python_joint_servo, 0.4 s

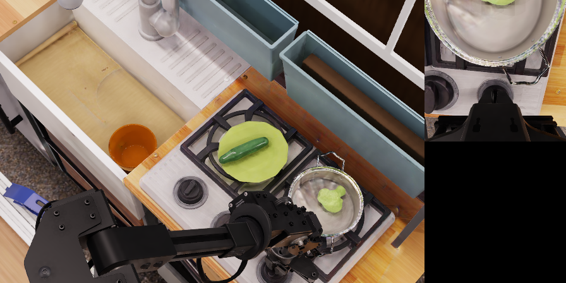R joints -20 7 37 1 44 -27, 253 -82 27, 3 0 -100, 11 -99 0, 8. Camera 39 -178 838, 30 31 -90, 72 -70 0
arm.servo_j([-0.346, 0.126, 0.652, 0.016, 0.760, -0.469])
arm.gripper.move(0.008)

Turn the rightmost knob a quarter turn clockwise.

arm.servo_j([-0.345, 0.134, 0.656, -0.003, 0.751, -0.174])
arm.gripper.move(0.000)
